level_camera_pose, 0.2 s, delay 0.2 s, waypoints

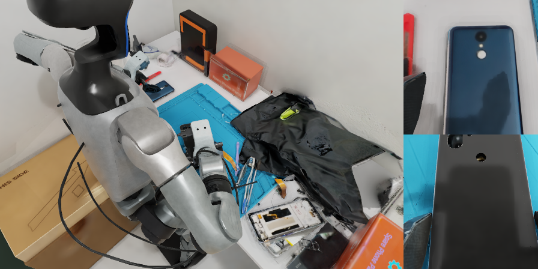R -9 630 430, -19 67 72, 97 1 25, 75. L -178 608 685, 57 66 49, 65 0 -76, 82. Camera 661, 0 80 60, 100 0 0
R498658358481567572597501525075 L455652421557566549565500424082

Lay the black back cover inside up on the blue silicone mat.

R498656359481566573597501524069
